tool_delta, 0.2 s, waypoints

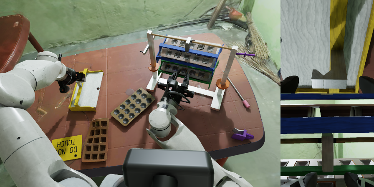R 84 658 527, 42 1 91, 91 1 -42, 29. L -422 735 610, 2 91 42, -100 -1 6, 60. Camera 851, -12 82 56, 99 14 0

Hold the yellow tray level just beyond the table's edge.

R500500500500500500501 L499500504500500500499
